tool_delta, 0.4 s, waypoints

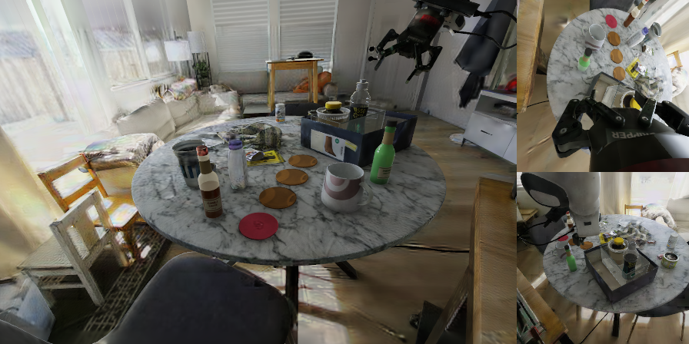R 370 87 696, -51 85 -14, -75 -36 56, 88. Camera 352, -3 47 88, 100 5 0

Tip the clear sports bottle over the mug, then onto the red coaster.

R391511485475515560500
